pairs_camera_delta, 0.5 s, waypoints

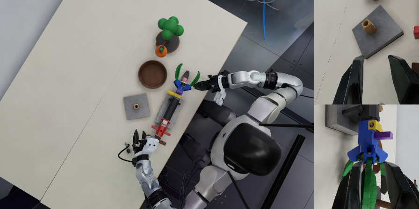R 166 -73 984, -89 13 43, -45 -24 -86, 26. L -73 119 985, -13 -79 60, 84 23 49, 26. Camera 1083, 0 -4 -100

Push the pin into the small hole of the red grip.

R: position x=+0 y=+0 z=+1 rotation rx=+0.3 ry=+0.2 rz=+0.0 grip=+1 | L: position x=-39 y=+86 z=+37 rotation rx=+3.8 ry=+22.0 rz=-27.9 grip=+1
